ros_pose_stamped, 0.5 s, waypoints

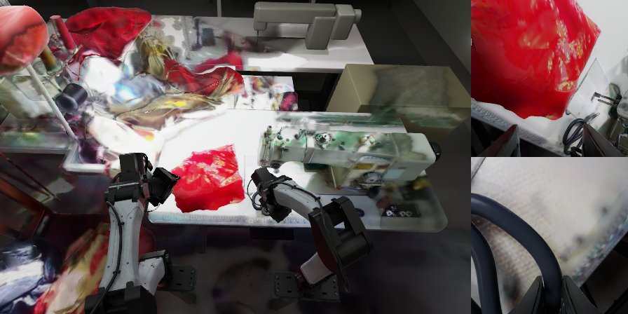R 241 -141 27, 16 -20 -97, -77 -64 1, 14. L 249 215 185, 57 -33 -76, 57 -51 65, 45. Camera -134 5 917, 56 2 -83, 5 -100 2
right_pose: {position: {x: 0.2414, y: -0.1406, z: 0.0266}, orientation: {x: 0.899, y: -0.420, z: 0.113, w: 0.056}}
right_gripper: {position: 0.0145}
left_pose: {position: {x: 0.2493, y: 0.2149, z: 0.1849}, orientation: {x: 0.845, y: 0.405, z: 0.197, w: 0.287}}
left_gripper: {position: 0.0451}

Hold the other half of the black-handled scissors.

right_pose: {position: {x: 0.2384, y: -0.1492, z: 0.0192}, orientation: {x: 0.897, y: -0.420, z: 0.107, w: 0.085}}
right_gripper: {position: 0.0000}
left_pose: {position: {x: 0.2496, y: 0.2150, z: 0.1850}, orientation: {x: 0.845, y: 0.405, z: 0.198, w: 0.287}}
left_gripper: {position: 0.0453}
